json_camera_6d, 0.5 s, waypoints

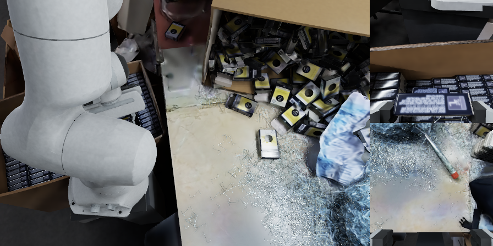R 194 346 346, -4 42 91, 14 90 -41, 78. L -217 8 859, 19 83 52, -94 31 -15, 71. Camera 749, 0 -41 -91
{"right": {"position": [0.194, 0.346, 0.346], "rotation": [0.989, -0.110, 0.097, 0.141, 0.900, -0.414], "gripper": 0.078}, "left": {"position": [-0.217, 0.008, 0.859], "rotation": [0.287, 0.462, -0.839, -0.938, 0.313, -0.148], "gripper": 0.071}}

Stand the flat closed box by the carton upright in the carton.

{"right": {"position": [0.194, 0.346, 0.346], "rotation": [0.989, -0.111, 0.097, 0.141, 0.900, -0.414], "gripper": 0.078}, "left": {"position": [-0.216, 0.033, 0.911], "rotation": [0.286, 0.464, -0.839, -0.939, 0.312, -0.148], "gripper": 0.069}}
